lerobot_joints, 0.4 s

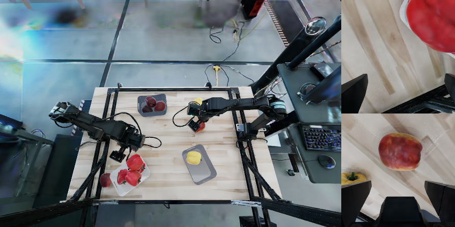R joints -9 94 72 -61 10 35, 74 -151 127, 18 10 -98, -71 70 -6, 80. L joints -18 83 64 -75 10 5, -97 258 138, -14 11 -98, -91 37 17, 80. Camera -254 15 932, 42 0 -91, 0 -100 -1
{"right_j1.pos": -9.1, "right_j2.pos": 94.5, "right_j3.pos": 72.0, "right_j4.pos": -60.9, "right_j5.pos": 10.2, "right_j6.pos": 35.5, "right_grip.pos": 99, "left_j1.pos": -18.0, "left_j2.pos": 83.4, "left_j3.pos": 64.0, "left_j4.pos": -74.7, "left_j5.pos": 9.7, "left_j6.pos": 5.0, "left_grip.pos": 99}

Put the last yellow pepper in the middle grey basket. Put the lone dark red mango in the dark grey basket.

{"right_j1.pos": -28.2, "right_j2.pos": 100.0, "right_j3.pos": 77.5, "right_j4.pos": -60.8, "right_j5.pos": 6.8, "right_j6.pos": 34.2, "right_grip.pos": 100, "left_j1.pos": -47.1, "left_j2.pos": 86.0, "left_j3.pos": 66.5, "left_j4.pos": -74.8, "left_j5.pos": 12.5, "left_j6.pos": -36.6, "left_grip.pos": 100}
